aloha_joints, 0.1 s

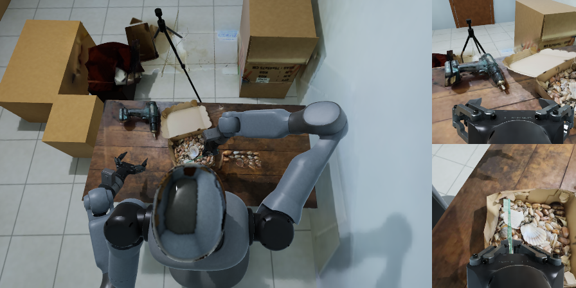R joints -134 -61 80 108 55 -17 -34, 325 28 122, -19 40 -90, 90 43 0, 7. L joints 108 -80 -73 -135 -13 34 43, 307 340 156, 79 -19 -58, -25 -97 -3, 103. Camera -8 -49 1211, 34 1 -94, 4 -100 0
[1.884, -1.394, -1.279, -2.360, -0.223, 0.588, 0.757, 1.00, -2.337, -1.069, 1.403, 1.886, 0.961, -0.291, -0.594, 0.07]

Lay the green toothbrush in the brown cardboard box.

[1.884, -1.394, -1.279, -2.360, -0.223, 0.588, 0.757, 1.00, -2.405, -1.214, 1.441, 1.718, 0.972, -0.261, -0.630, 0.00]
